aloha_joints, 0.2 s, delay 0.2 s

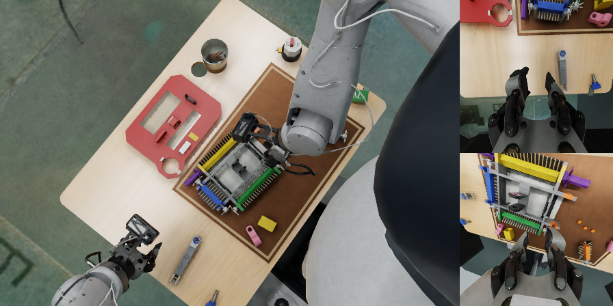R joints 8 -77 -65 -112 75 20 -26, 245 -88 122, 18 24 -95, 15 -97 -21, 33. L joints 1 -52 64 -70 43 -22 30, 349 260 123, -1 -57 -82, -100 0 0, 30. Camera 224 105 1109, 10 -14 -98, -80 -60 0
[0.011, -0.907, 1.113, -1.226, 0.751, -0.376, 0.518, 0.25, 0.132, -1.339, -1.132, -1.949, 1.300, 0.346, -0.455, 0.27]

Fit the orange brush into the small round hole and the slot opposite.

[0.011, -0.907, 1.113, -1.226, 0.751, -0.376, 0.518, 0.25, 0.174, -1.241, -1.306, -2.006, 1.096, 0.208, -0.457, 0.28]
